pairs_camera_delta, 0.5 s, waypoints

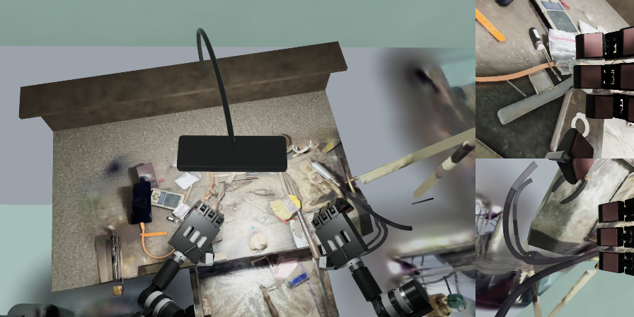R 326 249 1401, -51 8 86, 37 -88 30, 63, tips -25 91 162, -21 154 180, -26 178 157, -24 197 129. L -108 250 1450, 76 17 63, 17 88 -44, 24, tips -21 -100 155, -23 -127 144, -40 -142 118, -39 -159 91. Camera 1452, -1 -43 -90

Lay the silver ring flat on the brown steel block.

R: position x=+0 y=+0 z=+0 grip=-1 thumb thumb_x=+0 thumb_y=+0 thumb_z=+0 index index_x=+0 index_y=+0 index_z=+0 middle middle_x=+0 middle_y=+0 middle_z=+0 ring ring_x=+0 ring_y=+0 ring_z=+0 | L: position x=-1 y=+2 z=+4 rotation rx=+0.1 ry=+0.0 rz=+0.0 grip=-1 thumb thumb_x=+1 thumb_y=+0 thumb_z=+0 index index_x=+0 index_y=-1 index_z=+1 middle middle_x=+0 middle_y=+0 middle_z=+0 ring ring_x=+0 ring_y=+0 ring_z=+0
